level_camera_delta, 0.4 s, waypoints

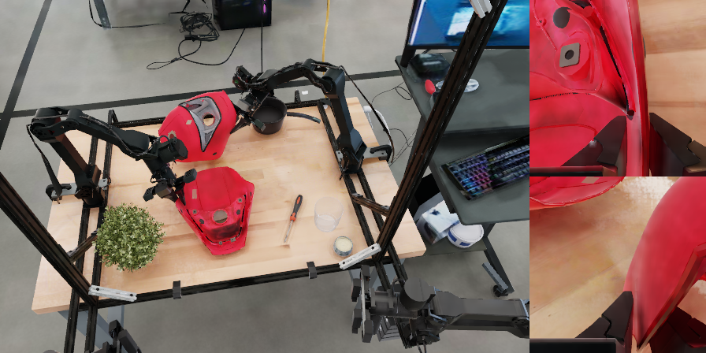R -123 1045 1034, -60 47 -64, -79 -23 57, 6. L -269 1085 745, 42 82 -39, -91 38 -20, 7. Camera 1172, 0 79 62, 100 0 0

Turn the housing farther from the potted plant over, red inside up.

R498494512532497517494 L500500500500500500493
